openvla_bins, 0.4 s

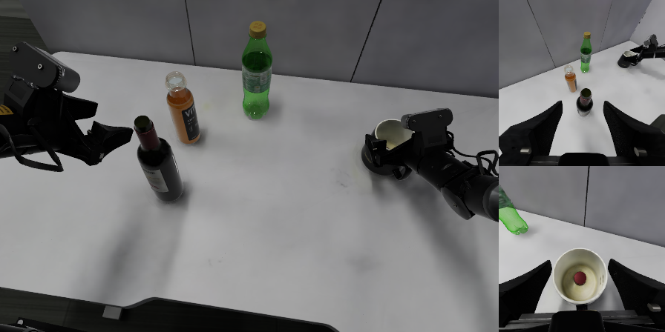R 292 -62 731, -19 -46 87, 97 -20 11, 98. L -203 -63 513, 48 -18 86, 78 54 -32, 69. Camera 689, 0 -50 -86

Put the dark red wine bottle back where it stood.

130 132 115 128 128 129 255 144 130 161 128 128 128 175
